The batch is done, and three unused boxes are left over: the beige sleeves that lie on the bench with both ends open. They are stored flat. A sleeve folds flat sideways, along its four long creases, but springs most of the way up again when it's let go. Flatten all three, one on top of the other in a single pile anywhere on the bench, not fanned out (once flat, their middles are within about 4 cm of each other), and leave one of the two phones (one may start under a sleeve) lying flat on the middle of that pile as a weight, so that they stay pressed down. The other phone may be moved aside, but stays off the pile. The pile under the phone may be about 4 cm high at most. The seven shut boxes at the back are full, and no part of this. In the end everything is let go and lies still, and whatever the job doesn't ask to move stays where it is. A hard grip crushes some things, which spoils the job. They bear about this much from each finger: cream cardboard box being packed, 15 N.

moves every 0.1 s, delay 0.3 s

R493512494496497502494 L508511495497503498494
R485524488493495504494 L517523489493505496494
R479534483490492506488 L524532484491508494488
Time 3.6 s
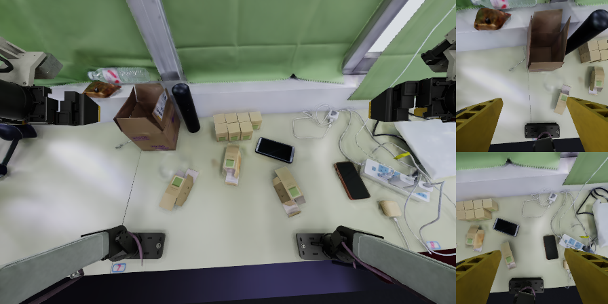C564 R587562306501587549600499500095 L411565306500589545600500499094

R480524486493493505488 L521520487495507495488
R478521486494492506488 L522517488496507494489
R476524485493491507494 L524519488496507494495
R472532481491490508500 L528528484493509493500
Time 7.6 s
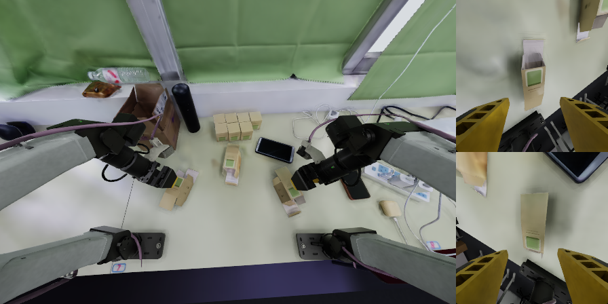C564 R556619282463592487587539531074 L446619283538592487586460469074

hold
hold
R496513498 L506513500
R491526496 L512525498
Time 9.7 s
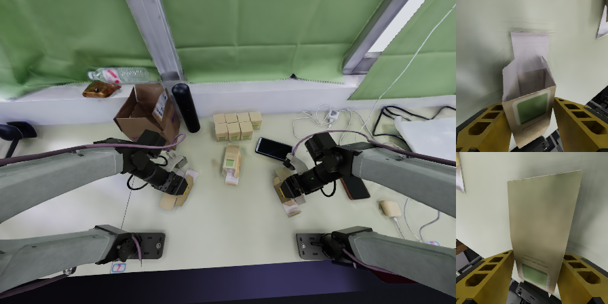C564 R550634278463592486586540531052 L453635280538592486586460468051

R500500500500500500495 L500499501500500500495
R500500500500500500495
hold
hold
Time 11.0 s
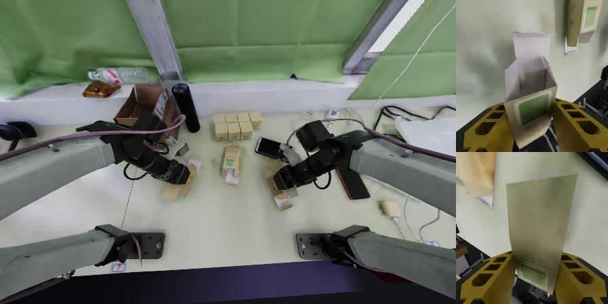C564 R541625283462592489587540529044 L459620286540591491587460471044

R465482524500514500500 L516459504499488501500
R474485523502512500500 L512468503500491501500
R475487524502513499500 L504482500500493501500
R473487526502514498500 L497495496499496502500
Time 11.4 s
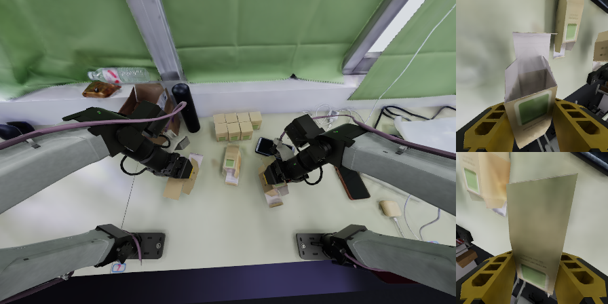C564 R533621286461591490590540518044 L463610287540591491589459481044

R467486528502514498500 L496498496500498502500
R464488531503515499500 L496498497
R464492532504517499500 L497498499
R468495531504515498500 L497498499
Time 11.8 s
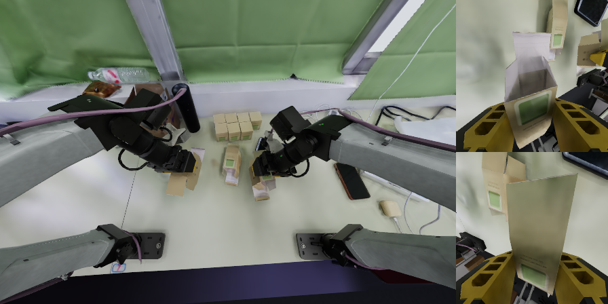C564 R521617291460591492591541508044 L466605287541591492590459487044

R471498530504514499500 L498499499
R474499529505513499500
R478500527505511499500 L499501499
R481499524505509499500 L500502499
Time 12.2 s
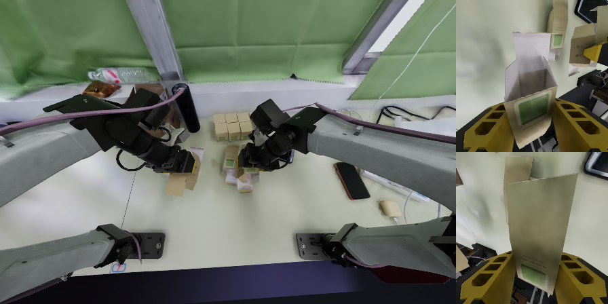C564 R512617296460592495592540498044 L466604287540591494590459487044

R484499522505507500500 L500502499
R487500520506506500500
R489500519506505500500
R489500518506504500500
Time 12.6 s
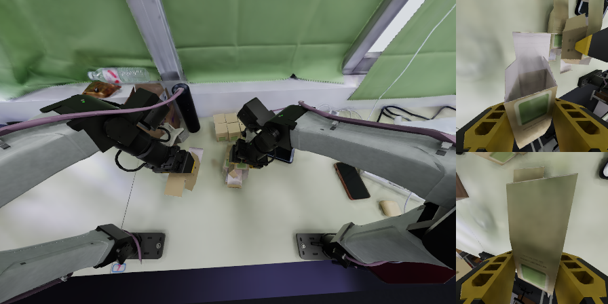C564 R505619300461592498592539490044 L465604287540592494591460487044

R490499518506503500500
R491499518506503500500
R491501517506502500500
R493500516506502500500
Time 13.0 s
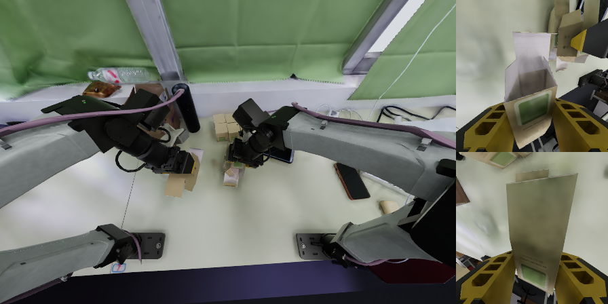C564 R503620301461592499591539487044 L465604287539592494591460487044

R494499515506502500500
R495496514506501500500
R496496514505501500500
R496496513505501500500
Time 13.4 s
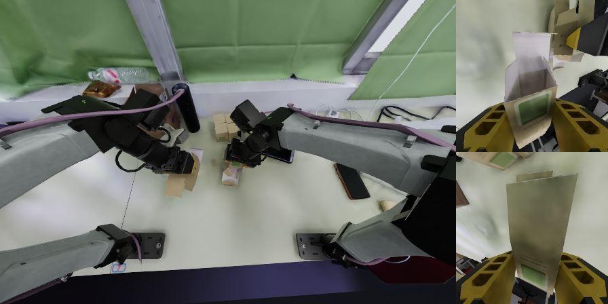C564 R502622302461592499591539486044 L465604287539592494591460487044

R496496513505501500500
R497496511505501500500
R499497508503501500500
R500499504
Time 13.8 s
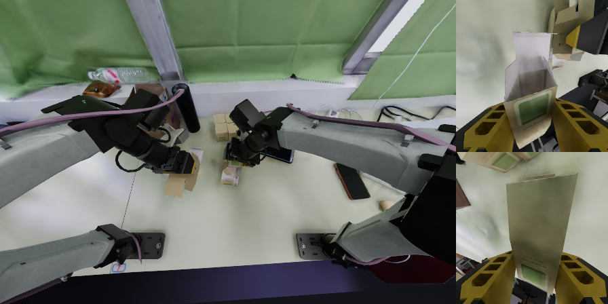C564 R501622303461592501591539487044 L465604287539592494591460487044

hold
hold
hold
hold
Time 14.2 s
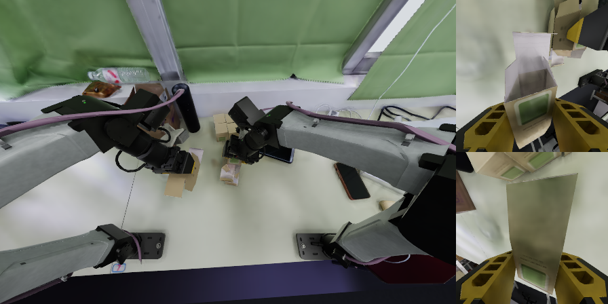C564 R500621305461592504591539487044 L465604287539592494591460487044

R500500500500500500523
R500500500500500500523
R500500500500500500514
hold
hold
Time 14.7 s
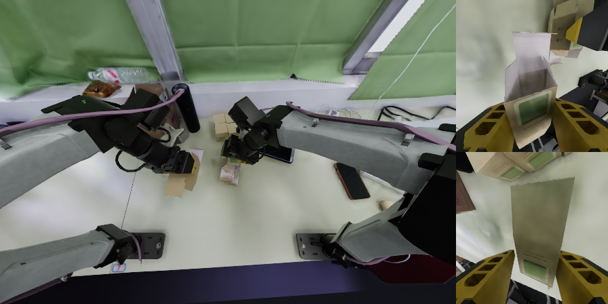C564 R500621305461592504591539487060 L465604287540592494591460487044

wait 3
R506487499
R513473499
R516466498
R522463498502495499500
R527465498504490498500
R531478500505482496527
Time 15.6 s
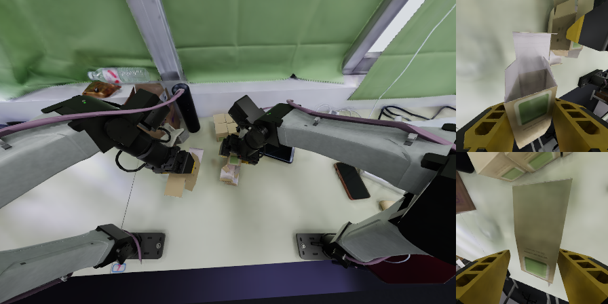C564 R501619305462592504591539487067 L465604287540592494591460487044

R533489501506476495527
R533496501506472494514
R532499501507470494500
R530499502507469494500
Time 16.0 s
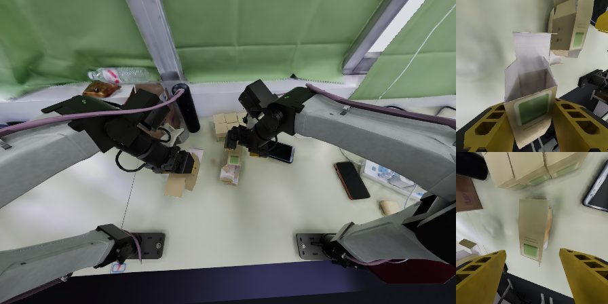C564 R508611308463593505593537495086 L465604287540592494591460487044

R530501503507469494500
R528502502507471494500 L513499506
R526504502506473494500 L527499513
R523505500504475494500 L536497519
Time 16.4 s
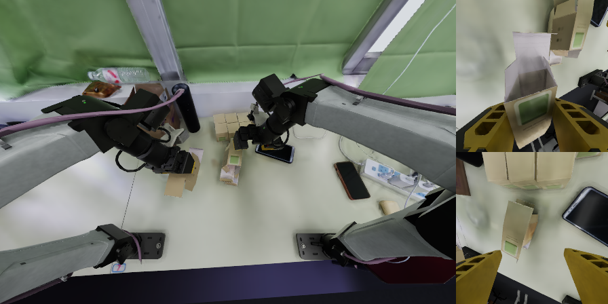C564 R517611311467594503593532521093 L465604287540592494591460487044

R523505500504476494500 L541494526502498499500
R523505501504477495500 L540493528503496499500
R522504501504479495500 L537494527503496500500
R522507501504478495500 L537497527502496500500
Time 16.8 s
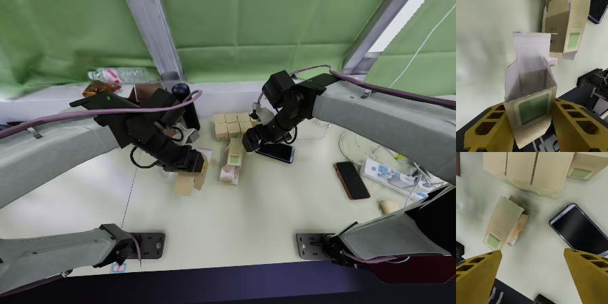C564 R525612314471596503585524546093 L475605290539592490590460485044

R522510501503477494500 L537499527502497501500
R520511500502479495500 L533500524502497501500
R522513500503478494500 L532502522502497501500
R522512499503477494500 L529503521502497500500
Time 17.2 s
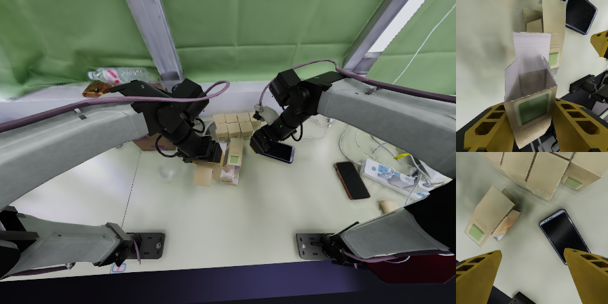C564 R530613316474596504577518561093 L486605295539591491590460486044

R520512498502480495500 L523503519503497500500
R520515497502479495500 L518505516503498500500
R520516496501480495500 L513505513503498501500
R519516496502480495500 L513504513503498500500
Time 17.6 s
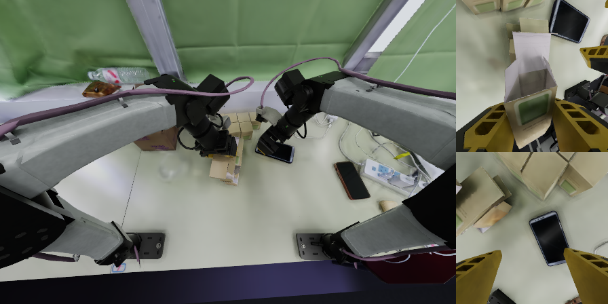C564 R535615319478597505565511575093 L496607301539592491591460486044

R514512496501485497500 L510502512503498500500
R513511495500487497500 L506501511503498500500
R511510495500489497500 L504500510503498500500
R512511495499489497500 L504500509
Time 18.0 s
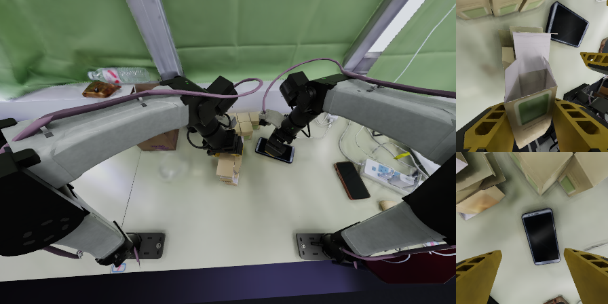C564 R540618320481598506552504585093 L500609302539592491591460487044

R512512494499489497500 L504501509
R512512494499489497500 L504501509
R512512493499490497500 L504502508
R509510492498492498500 L504501508
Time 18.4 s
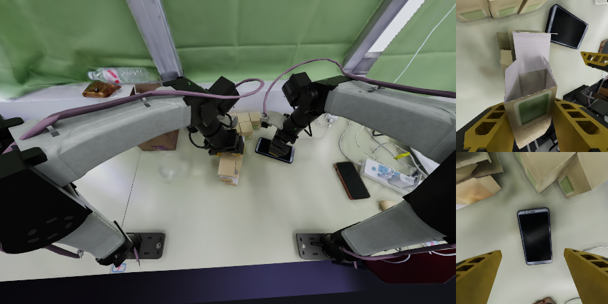C564 R543619322483598508543500590093 L501609303539592492591460487044

R507508492497494499500 L503500508
R505507491496496499500 L503499508
R504507491496498500500 L503499507
R503506491496499500500 L502499507
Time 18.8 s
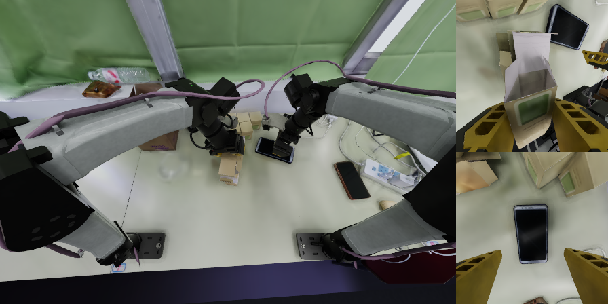C564 R545620323484598509536497593093 L501610303539592492591460487044

R503506491496499500500 L502499506
R503505491496499500500 L501499504
R502504492497499500500 L501499503
R501502493
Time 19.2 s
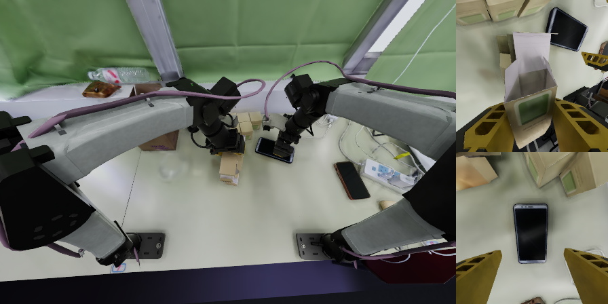C564 R546621323485598509534497594093 L502610304539592493591460487044

R500501495
R499500497
R498499499
R498499499
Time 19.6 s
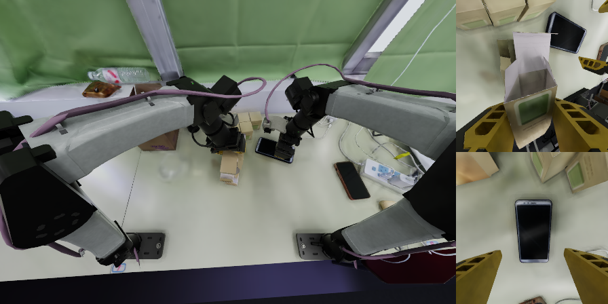C564 R547622321485599506534499594093 L502610305539592495591460487044

R498499500
R499499500
hold
R500504501 L499500499499500500524
R501510503 L499500499499500500524
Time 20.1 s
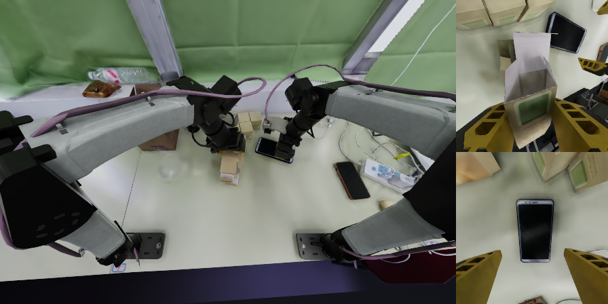C564 R547622321485599506533500594093 L502610305539592495591461487044

R502516505 L499501499499500500514
R502519508501501500500
R501523509 L493487500
R499525509 L487473501
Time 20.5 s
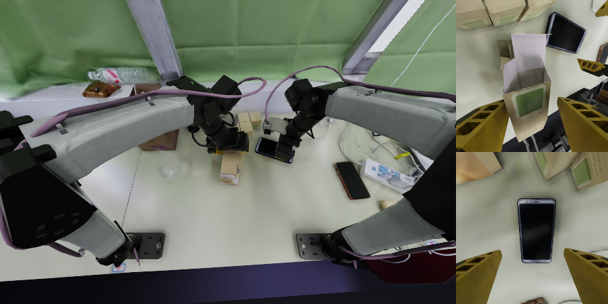C564 R547623320485599505533501594093 L502610305539592495591460487067

R498521509 L486469500
R497520509503501501500 L475469495
R497520509503501501500 L464471489
R497517508503501501500 L466473487
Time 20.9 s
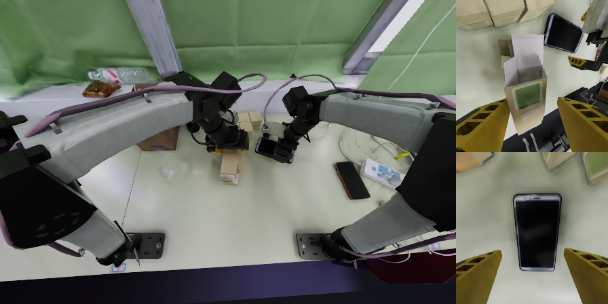C564 R547631320485599503534502594093 L502605306539592495591461488067

R497515507 L463477482501503499509
R497511508 L460486477500503499509
R497510508 L456493474499503500505
R498509506 L454492475500503499507
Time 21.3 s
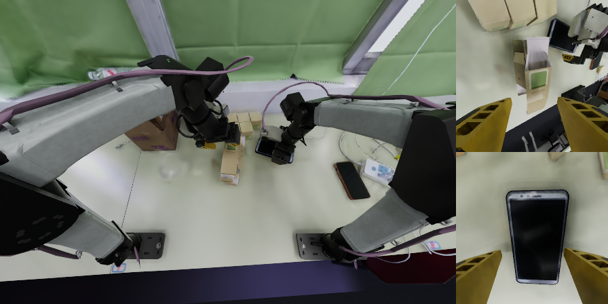C564 R547636321485599503534502594093 L494600306539592495592461490069

R498508505 L455491476502503498507
R498506504 L456491476502503498500
R498505505501501500494 L457492475501504498506
R499504504501501500494 L457493475501504498506
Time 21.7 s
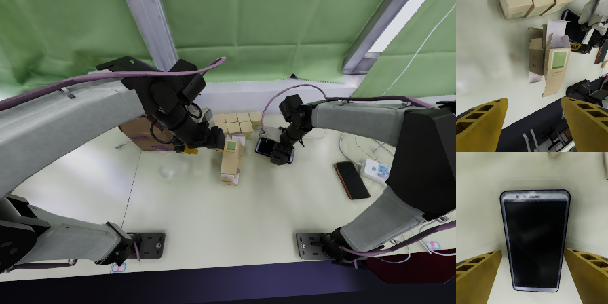C564 R547638321485599505534501594093 L481598300538592494592462490080

R499504504501501500488 L457495474500504499500
R499503504501501500488 L457496472500504499506
R499503504501501500488 L458496472500505499506
R500503503501501500488 L458496471500505498500
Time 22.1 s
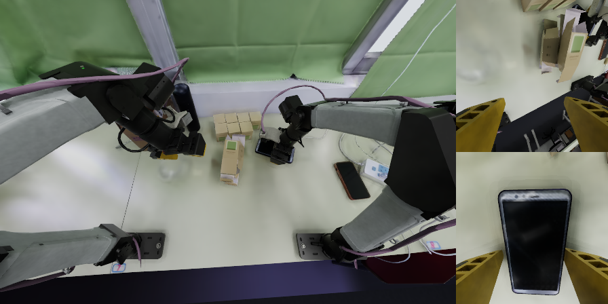C564 R547638322485599505534501594086 L467596295539592495592461490087

R500503502500501500488 L472497477500505498500
R500503502500501500494 L486498482500505498500
R500503501500501500494 L497499486499506498500
R500503501500501500494 L500500489499504498500
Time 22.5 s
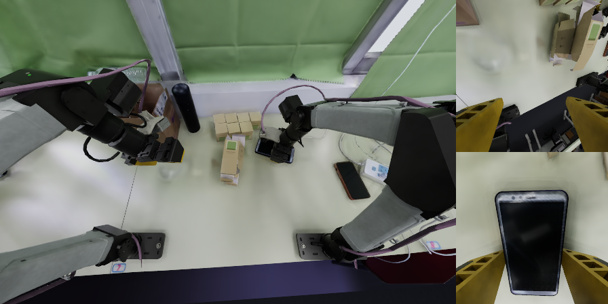C564 R547639322485599506534500594077 L453595290539592496592461491093

R505489502500500500504 L500500490499503499500
R511475505500499500500 L501500490499503499500
R513465507 L500500492
R512452508501495500500 L500499494
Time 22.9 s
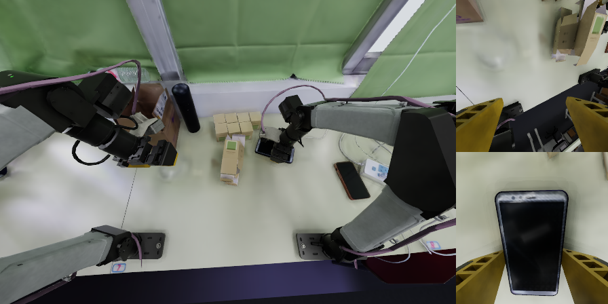C564 R547639322485599506534500594077 L451594288539592495591461489093

R507443506502492500500 L500499497
R504440502502490501500
R502436498502489501500
R502434495502488501500
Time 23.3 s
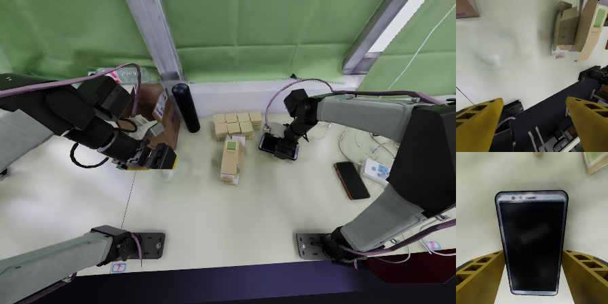C564 R550633324485599504535502594077 L451594286539592494591460487093

R501436494502488501500
R501448492502490501500
R502453491502491501500
R502457490501492501500
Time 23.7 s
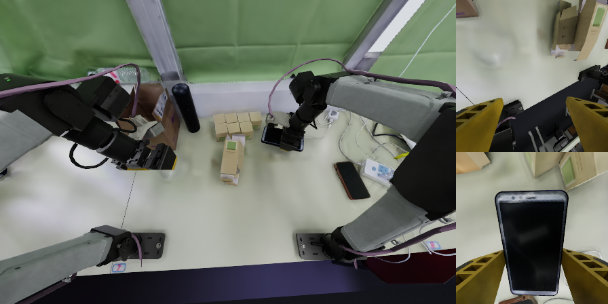C564 R550620327486599503527501596077 L451594286539592494591460487093

R501457492502493502500
R501459495503494502500
R501464493503494502500
R502467493502495502500
